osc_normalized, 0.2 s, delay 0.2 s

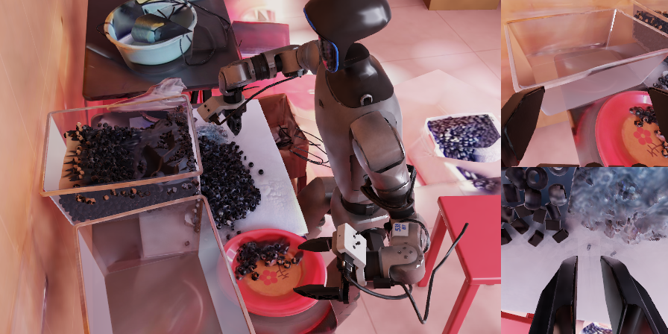R 173 -327 28, -2 1 -100, 26 -97 -1, 17. L 165 281 209, 90 -35 -25, -34 -94 6, 82. Camera 371 839 978, -15 -72 -68, -98 20 0

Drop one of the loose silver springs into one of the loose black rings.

[0.005, 0.004, -0.013, 0.000, 0.000, 0.000, 0.61, 0.000, 0.000, 0.000, 0.000, 0.000, 0.000, -1.00]
